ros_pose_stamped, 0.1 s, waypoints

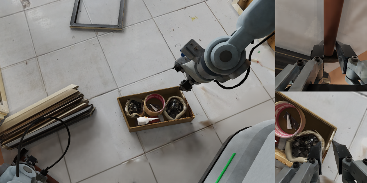R 285 -207 127, 19 -1 -98, -9 -100 0, 19. L 577 364 19, 44 3 -90, -8 100 0, 19. Camera 219 147 864, 23 -30 -93, -78 -62 0
right_pose: {position: {x: 0.2849, y: -0.2067, z: 0.1266}, orientation: {x: 0.994, y: -0.046, z: 0.097, w: 0.002}}
right_gripper: {position: 0.0188}
left_pose: {position: {x: 0.5771, y: 0.3637, z: 0.0192}, orientation: {x: -0.040, y: 0.973, z: 0.008, w: 0.225}}
left_gripper: {position: 0.0187}

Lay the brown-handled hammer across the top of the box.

right_pose: {position: {x: 0.2626, y: -0.2361, z: 0.1362}, orientation: {x: 0.995, y: -0.048, z: 0.087, w: 0.002}}
right_gripper: {position: 0.0211}
left_pose: {position: {x: 0.5741, y: 0.3585, z: 0.0447}, orientation: {x: -0.040, y: 0.973, z: 0.007, w: 0.227}}
left_gripper: {position: 0.0000}
